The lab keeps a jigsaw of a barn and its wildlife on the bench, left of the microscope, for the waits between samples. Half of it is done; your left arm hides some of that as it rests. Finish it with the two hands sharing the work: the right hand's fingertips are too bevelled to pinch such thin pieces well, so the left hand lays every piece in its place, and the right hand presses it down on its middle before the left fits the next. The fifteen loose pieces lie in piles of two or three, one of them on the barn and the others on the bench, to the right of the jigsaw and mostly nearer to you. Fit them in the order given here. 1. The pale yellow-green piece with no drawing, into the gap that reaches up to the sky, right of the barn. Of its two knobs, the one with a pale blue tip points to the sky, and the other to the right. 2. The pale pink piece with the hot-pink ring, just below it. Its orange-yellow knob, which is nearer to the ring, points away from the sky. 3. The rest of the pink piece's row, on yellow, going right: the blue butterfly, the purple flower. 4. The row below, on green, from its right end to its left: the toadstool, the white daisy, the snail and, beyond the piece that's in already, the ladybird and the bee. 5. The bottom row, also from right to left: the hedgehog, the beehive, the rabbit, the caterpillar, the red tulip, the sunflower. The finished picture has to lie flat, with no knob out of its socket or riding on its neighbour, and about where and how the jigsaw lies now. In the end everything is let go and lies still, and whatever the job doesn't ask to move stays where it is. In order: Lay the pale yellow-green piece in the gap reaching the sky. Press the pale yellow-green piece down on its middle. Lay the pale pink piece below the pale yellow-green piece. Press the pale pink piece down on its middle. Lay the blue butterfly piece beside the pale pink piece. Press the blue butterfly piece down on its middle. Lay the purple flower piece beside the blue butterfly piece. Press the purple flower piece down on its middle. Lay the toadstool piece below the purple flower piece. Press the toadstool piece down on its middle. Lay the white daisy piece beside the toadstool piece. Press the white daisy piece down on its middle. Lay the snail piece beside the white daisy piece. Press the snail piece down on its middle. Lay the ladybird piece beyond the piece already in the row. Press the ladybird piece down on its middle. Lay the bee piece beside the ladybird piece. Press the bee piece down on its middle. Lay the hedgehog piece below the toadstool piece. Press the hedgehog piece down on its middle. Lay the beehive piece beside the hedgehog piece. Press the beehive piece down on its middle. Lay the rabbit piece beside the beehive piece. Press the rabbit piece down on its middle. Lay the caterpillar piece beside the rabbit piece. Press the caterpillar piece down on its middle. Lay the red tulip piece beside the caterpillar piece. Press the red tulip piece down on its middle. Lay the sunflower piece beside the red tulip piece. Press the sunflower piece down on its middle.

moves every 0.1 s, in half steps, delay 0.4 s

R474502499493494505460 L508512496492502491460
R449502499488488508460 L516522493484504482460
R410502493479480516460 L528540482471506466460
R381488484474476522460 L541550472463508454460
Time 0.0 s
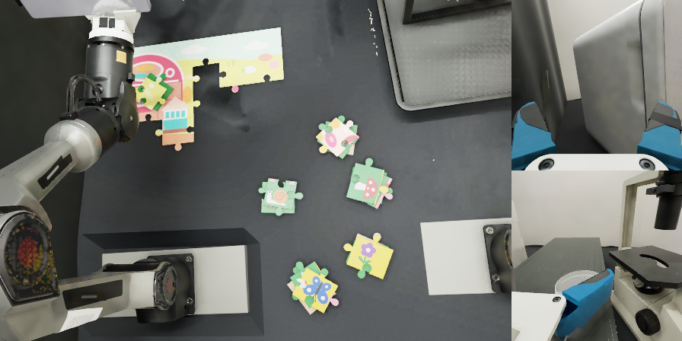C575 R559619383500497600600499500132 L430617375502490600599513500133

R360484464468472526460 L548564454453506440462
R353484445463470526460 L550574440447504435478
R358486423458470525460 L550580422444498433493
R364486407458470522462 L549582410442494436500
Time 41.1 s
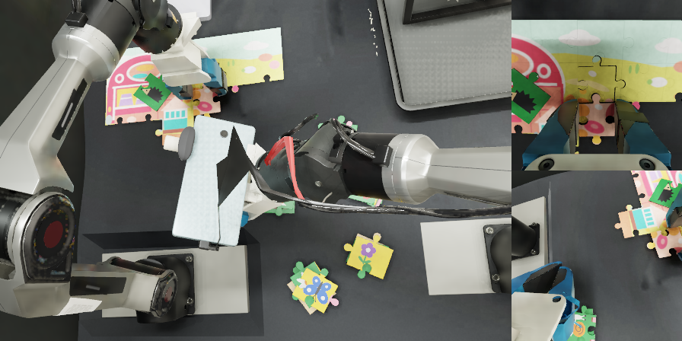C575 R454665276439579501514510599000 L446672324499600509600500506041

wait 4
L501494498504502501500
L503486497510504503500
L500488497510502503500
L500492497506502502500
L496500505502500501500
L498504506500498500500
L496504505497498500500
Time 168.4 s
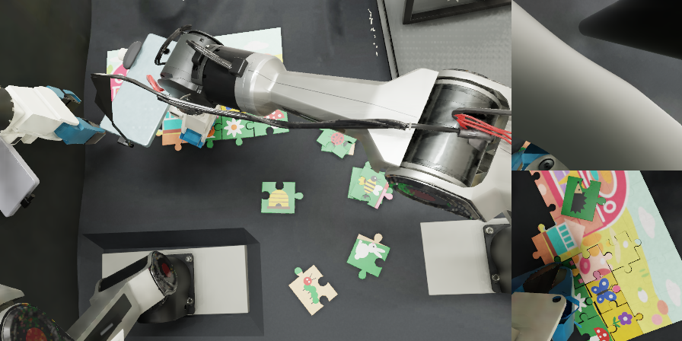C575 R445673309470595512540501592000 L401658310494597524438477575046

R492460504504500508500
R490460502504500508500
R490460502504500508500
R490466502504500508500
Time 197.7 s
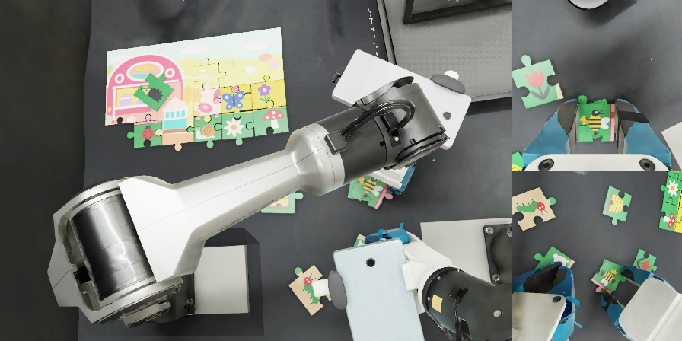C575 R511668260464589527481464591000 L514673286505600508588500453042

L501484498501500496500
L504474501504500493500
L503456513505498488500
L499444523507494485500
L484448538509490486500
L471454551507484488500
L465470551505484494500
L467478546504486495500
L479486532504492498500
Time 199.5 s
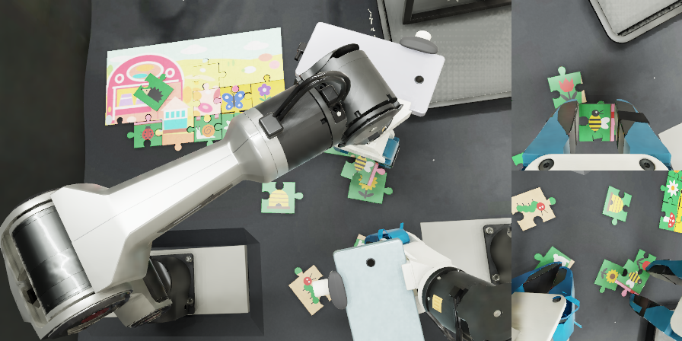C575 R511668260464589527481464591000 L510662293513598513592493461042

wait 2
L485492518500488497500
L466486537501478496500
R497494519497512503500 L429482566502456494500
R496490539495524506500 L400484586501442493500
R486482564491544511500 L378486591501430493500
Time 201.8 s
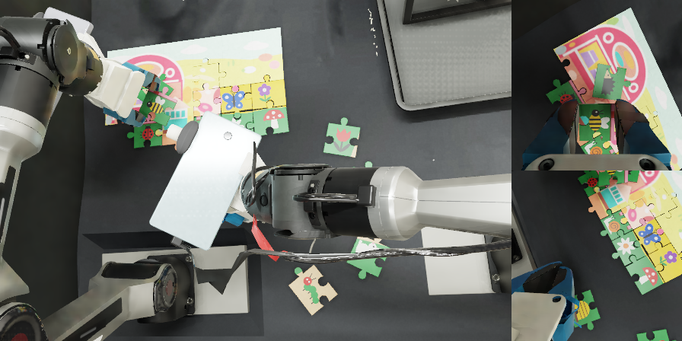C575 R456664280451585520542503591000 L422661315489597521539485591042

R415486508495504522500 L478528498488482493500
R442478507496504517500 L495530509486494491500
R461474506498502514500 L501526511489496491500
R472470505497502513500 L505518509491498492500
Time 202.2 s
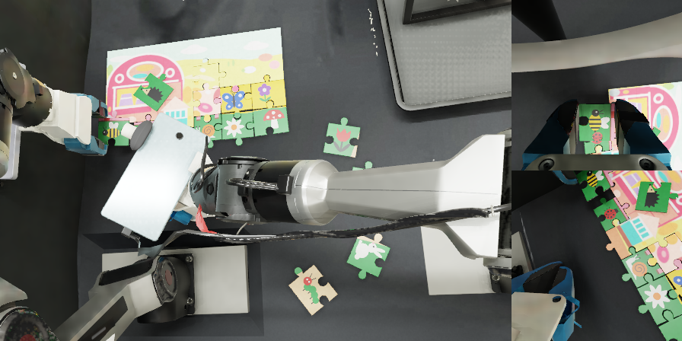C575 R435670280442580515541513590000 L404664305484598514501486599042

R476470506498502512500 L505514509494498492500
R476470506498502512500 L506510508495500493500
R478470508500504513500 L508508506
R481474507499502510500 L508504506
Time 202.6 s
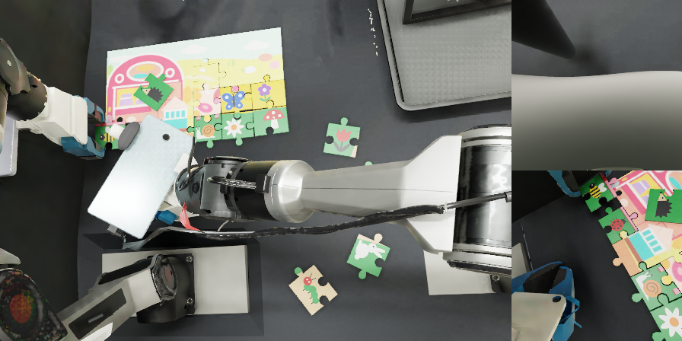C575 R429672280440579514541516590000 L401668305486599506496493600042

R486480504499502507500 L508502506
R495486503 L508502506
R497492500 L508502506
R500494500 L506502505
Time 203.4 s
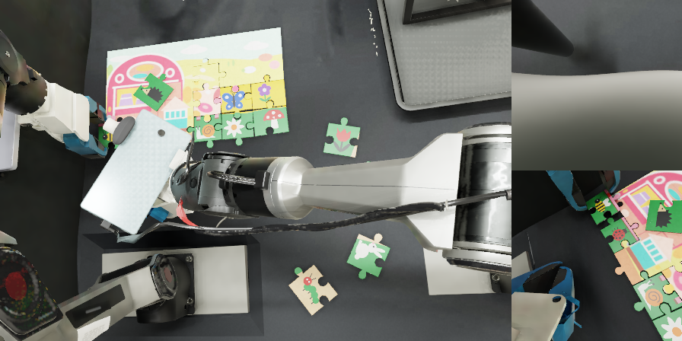C575 R426669281436576514541518589000 L402670306489599504495496600042

hold
hold
hold
L502506501497500497500
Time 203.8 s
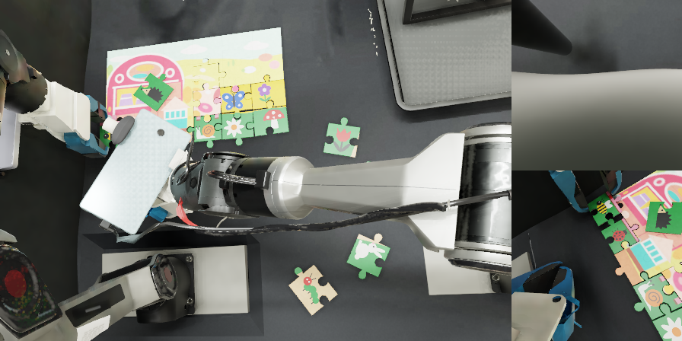C575 R426668281436575514541518589000 L402670306489599504495496600042

L503510500494500498500
L504512498494500498500
L503510497495500496500
L501508498
L500506500497500497500
hold
L500502500
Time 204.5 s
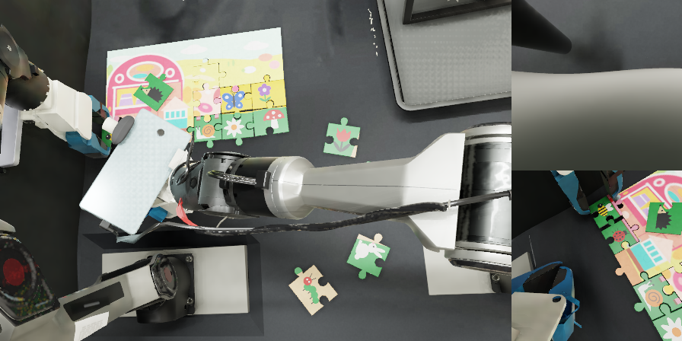C575 R426668281436575514541518589000 L402671306490600501495498600042

hold
hold
hold
hold
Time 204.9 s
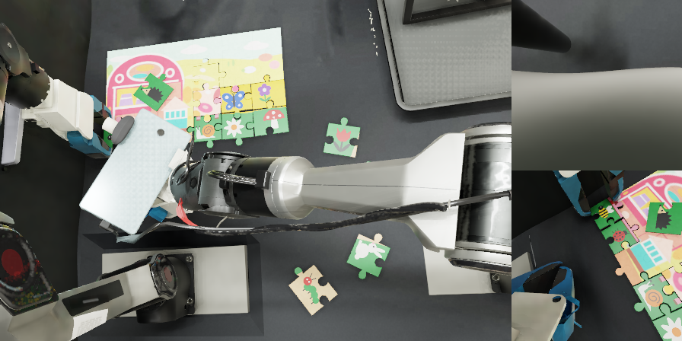C575 R426668281436575514541518589000 L402672306492600500495500600042

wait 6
L500502500498500499514
L500502500498500499506
hold
hold
hold
hold
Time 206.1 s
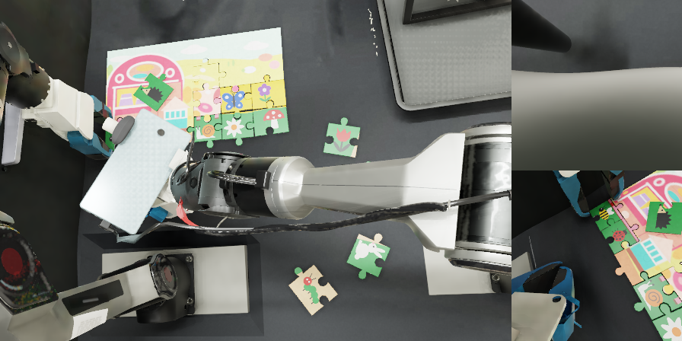C575 R426668281436575514541518589000 L403673306492600499495500600048

hold
L499496502
L499494502502500501500
L497486503506500502500
L498478506510498503500
L488464505515494504500
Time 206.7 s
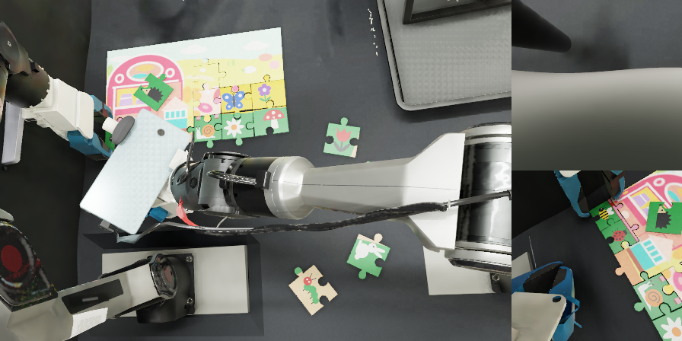C575 R426668281436575514541518589000 L403672306492600499495501600048

L481456505519490505500
L452452492523472504500
L429452482526458501500
L407458464527444499500
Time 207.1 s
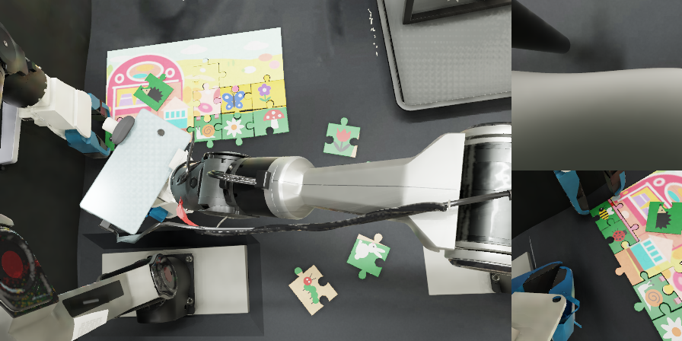C575 R426668281436575514541518589000 L402670307491600502495498600048

L399464452525436498500
L408472452523440498500
L418480455520446498500
L439486467516460500500
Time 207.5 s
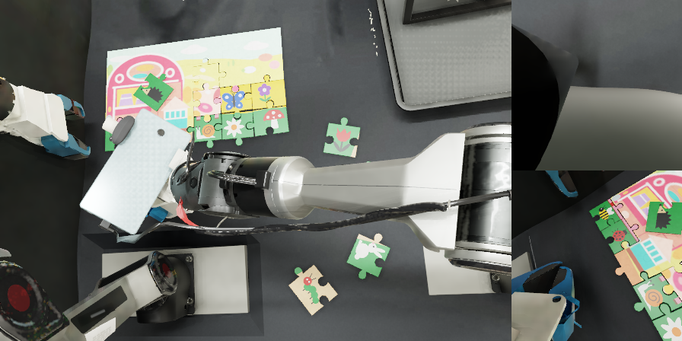C575 R426668281436575514541518589000 L394663304489599511478487597048

L454488477514472502500
L472490493510484503500
L485492503507492504500
L493496505
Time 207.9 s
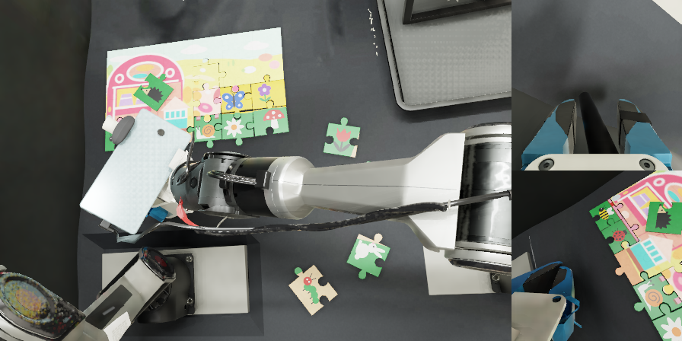C575 R426668281436575514541518589000 L380660295487598516447480583048

L495496506
L495496506
L495496506
L496496505
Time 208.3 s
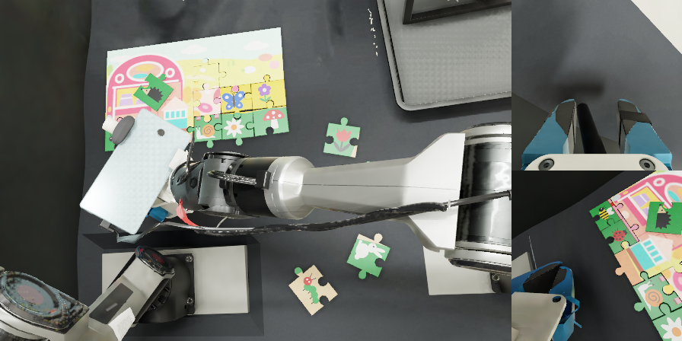C575 R426668281436575514541518589000 L376659293486597518440477576048

L497498503
hold
hold
hold
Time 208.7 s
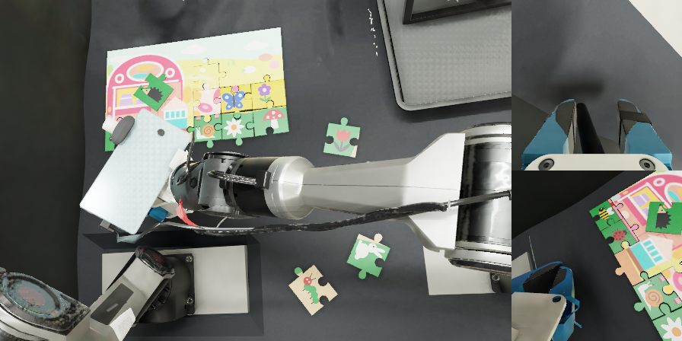C575 R426668281436575514541518589000 L375659293485597519440476576048

R484492513503500500500
R468484528506498499500
R445472553513496497500
R431474573515492494500
R427480590519488490500
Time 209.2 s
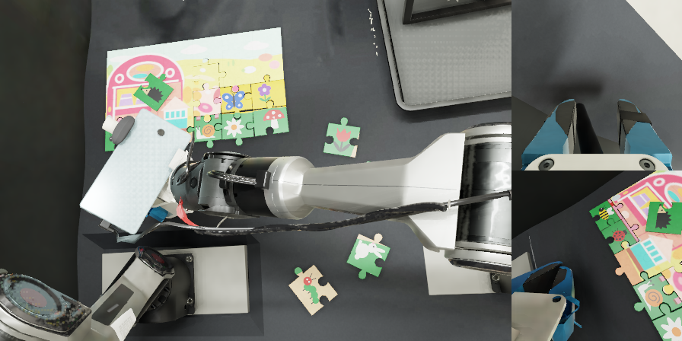C575 R426668281436575514541518589000 L375659293485597520440475576048

R425484602522484487500
R443510593517484483500
R461536582514482480500
R484556547508486481500
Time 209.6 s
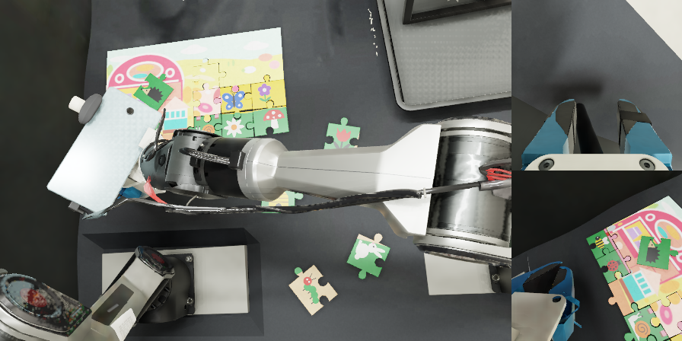C575 R415661290434573518539513591000 L375659293485597520440475576048

R501566521503490481500
R507562501499494486500
R505550494499496489500
R506542492499498492500
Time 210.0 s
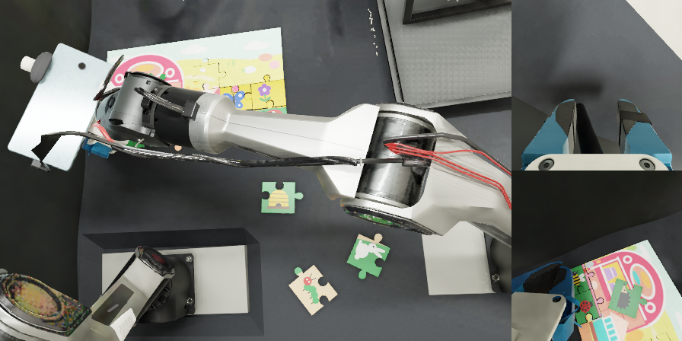C575 R405660306437575520533502594000 L375659293485597520440475576048

R509540492499498492500
R509538492498498493500
R511540491499498492500
R509538492498498493500
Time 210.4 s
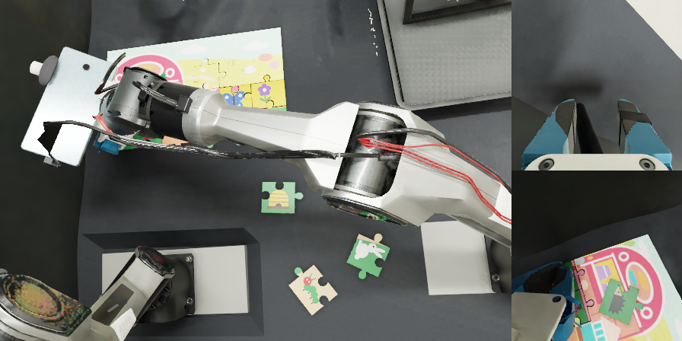C575 R405668308441579518530501595000 L375659293485597520440475576048

R508536494498498493500
R505530494
R505528494
R505528494
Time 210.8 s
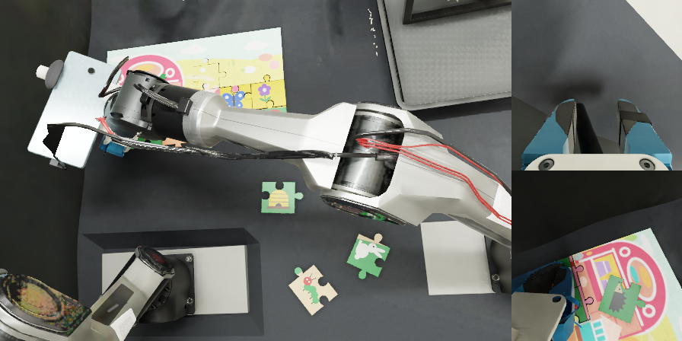C575 R407671308443580518531501595000 L375659293485597520440475576048

R506526492
R506528492
R505528494
R504512495500498497500
R501496496501498498500
R498486496502498501500
R498474496
R495450496505498507500
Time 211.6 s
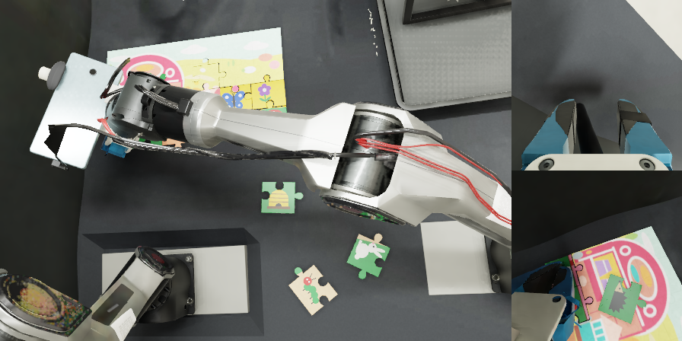C575 R407672308443580518531501595000 L375659293485597520440475576048

R491426498504498511500
R491432498504498511500
R493454496504498508500
R494476498
R497488497
R498492496
R497492497
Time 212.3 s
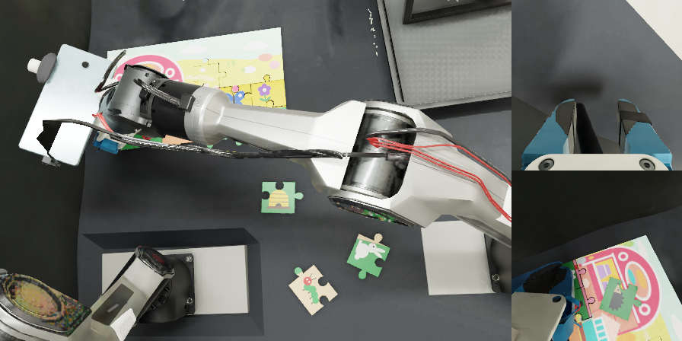C575 R406665308440578519530501595000 L375659293485597520440475576048

R497490497
R497490500
R497492500
R498496499
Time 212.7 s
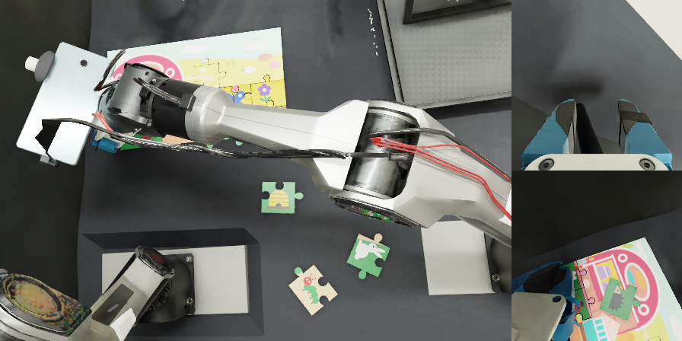C575 R406664308439577519530500595000 L375659293485597520440475576048

hold
hold
hold
hold
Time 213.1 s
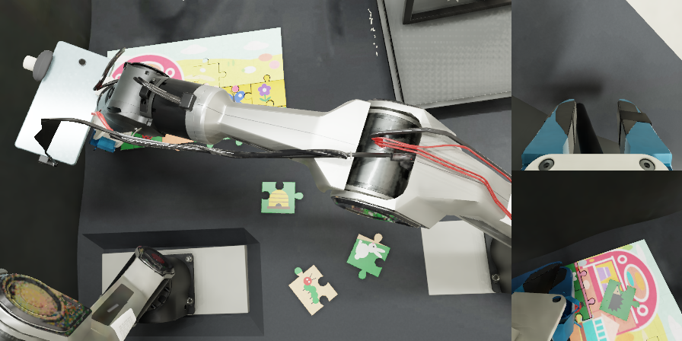C575 R406663308439577519530500595000 L375659293485597520440475576048

R520504498508496494500 L506490515499512504509
R541506495516492490500 L514482530499524510509
R574510489531482482500 L531482560496550515506
R599512484540474476500 L546486580492570519500
R618516474546466476500 L557496591488582521500
R628518469547460474500 L564508592483586520500
R630520463546454476500 L571516590483586520500
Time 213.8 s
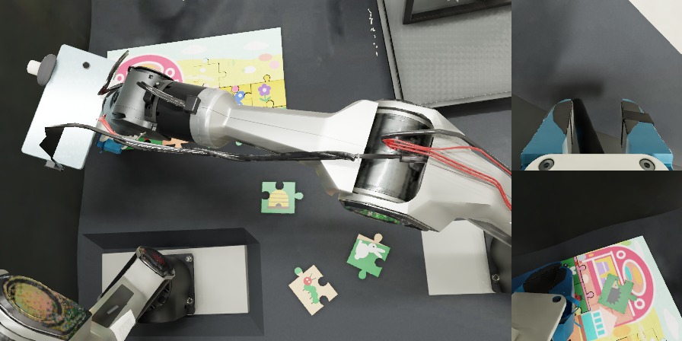C575 R410663307441578521527495596000 L377658296485596521445474579056

R628522459542450478500 L576518590483586520500
R614524460535454480500 L586522585483586520500
R600524461530458483500 L594526581483586520500
R572520469520468488500 L584528565484574516500
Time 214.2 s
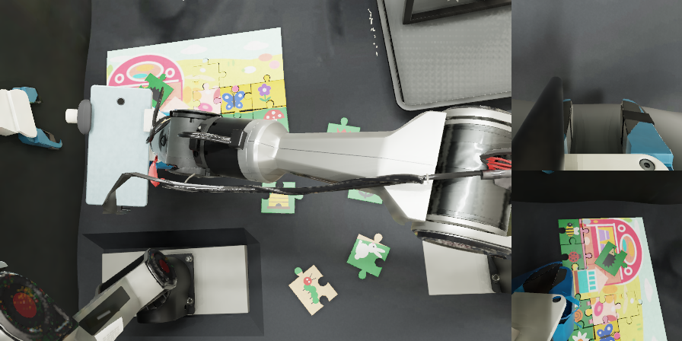C575 R430665302447580529507470595000 L388657310486596522486476596057

R553516477515476492500 L571530549484560513500
R527508489509486495500 L548530530485540506500
R511504496505492497500 L536534517483526502500
R504502501 L525532505484516500500
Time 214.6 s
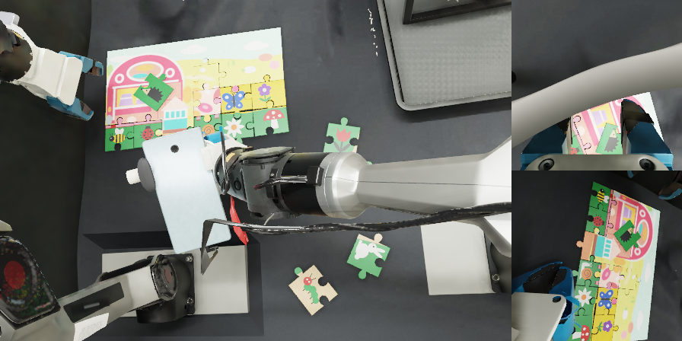C575 R449668295448580530480454587000 L403661323488597520533485593057

R502504501 L523528498486512498500
R504506501 L518520497487510500500
R504506501 L515516497490510499500
R504506501 L513512497491508498500
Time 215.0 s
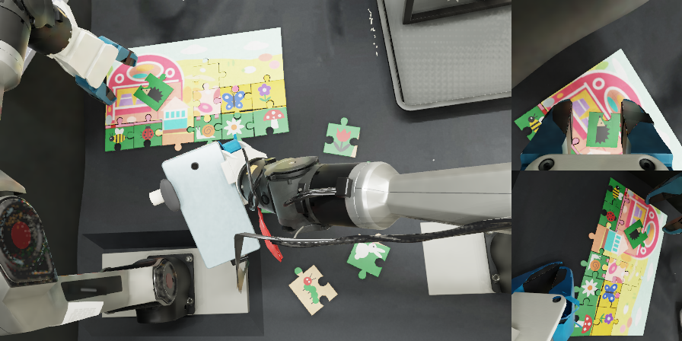C575 R454668293447580530472451583000 L411666329490598515552492585057

R504504501 L509508495493506499500
R503504503 L507506495494506501500
R502504501 L505504497496504502500
L504504495496504502500
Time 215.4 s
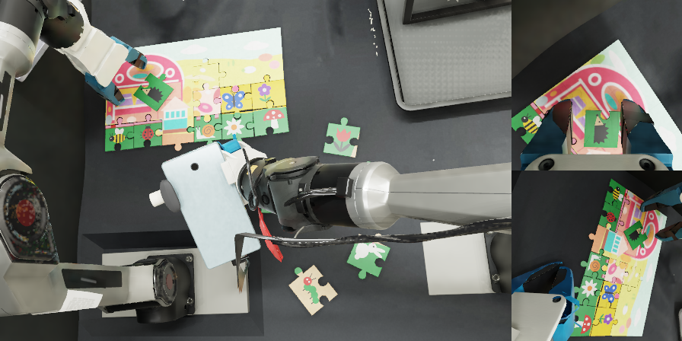C575 R454668293447580530472451582000 L413669329491599511555496584057

L504504495494504501500
L504504495494504501500
L504502495
hold
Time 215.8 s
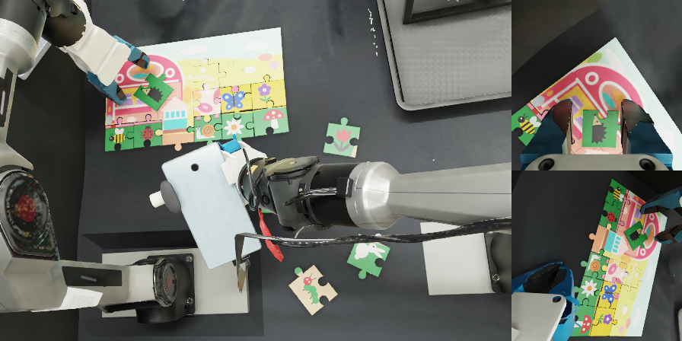C575 R454668293447580530471450582000 L414670330491599511555496583057

hold
hold
hold
L506506499497504497500
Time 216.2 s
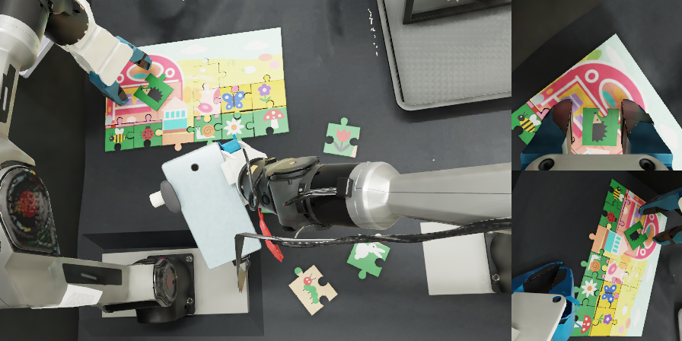C575 R454668293447580530471450582000 L415670329492599509556497583057

L513514497493506496500
L515516497491504495500
L515516497493504496500
L513510497495502496500
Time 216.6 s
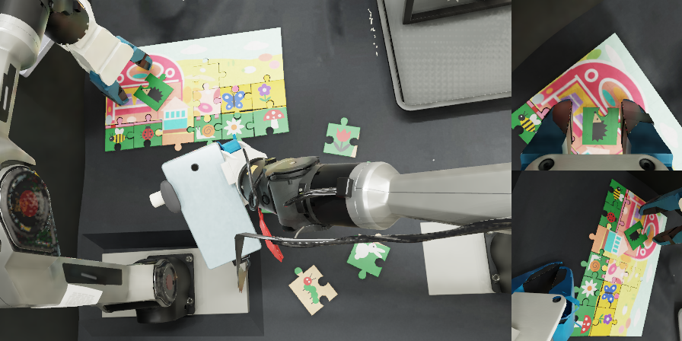C575 R454668293447580530471450582000 L415670329492599509557498582057

L511506499
L508504499
L508504499497500497500
L506504499
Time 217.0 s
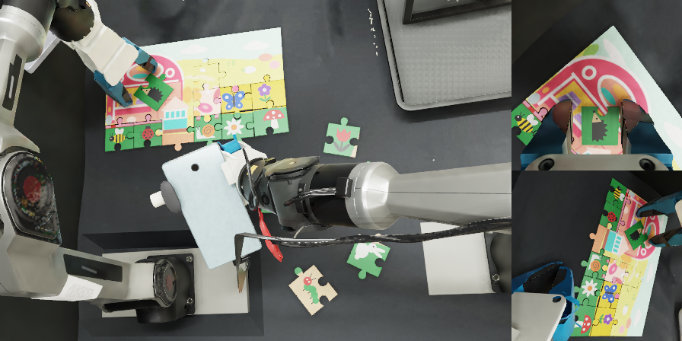C575 R454669293448580530471451582000 L416673329493600505559500581057

L506504499
L506504499
L506504499
L506504499500500497483
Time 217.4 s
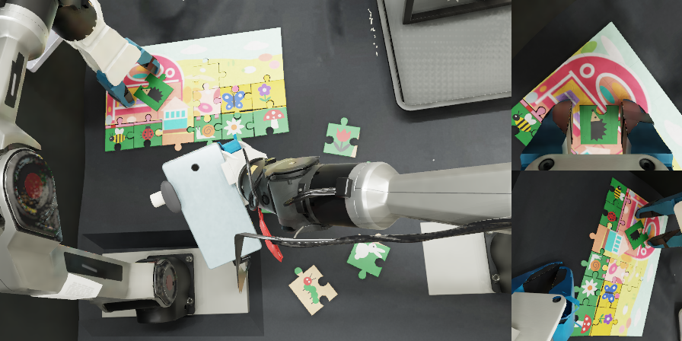C575 R454669293448580530471451582000 L417673329494600504560501580057

L506504499500500497483
L504504498500500500491
L500502497500500500495
L500502497500500500495
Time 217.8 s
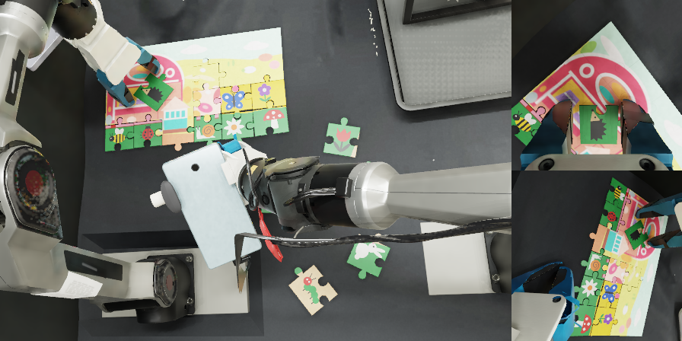C575 R454669293448580530471451582000 L417673329494600503560501580053

L500502497500500500495
L500500497500500500505
L500496497
L498486499504500501500
L497474503509500502500
L506458508514502502500
L515442513520504501500
L534442510519510503500
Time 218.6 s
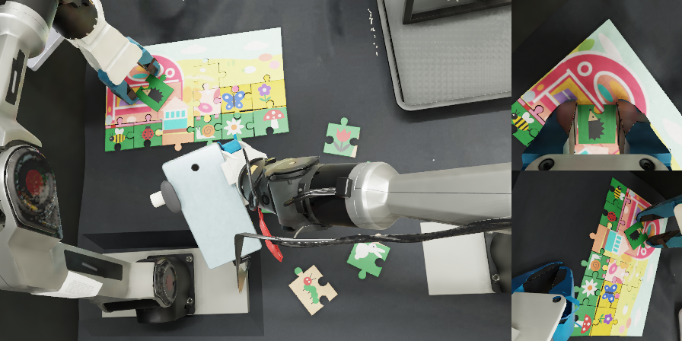C575 R454669293448580530471451582000 L417673329495600503560501580045

L546450504516514500500
L546464502512514502500
L538474498507512501500
L521480499506508499500
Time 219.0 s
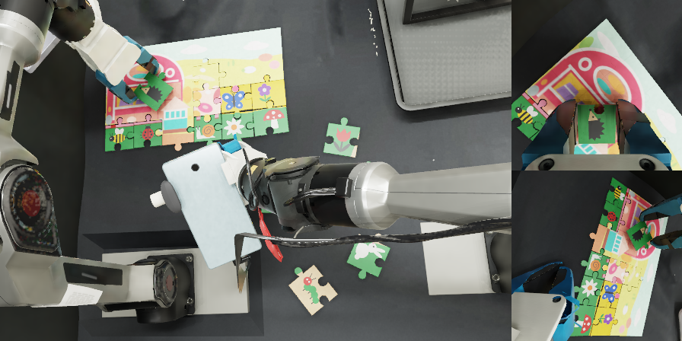C575 R454669293448580530471451582000 L419668328494600508561497579045

L507484504
L500486503
L497488503
L497488503
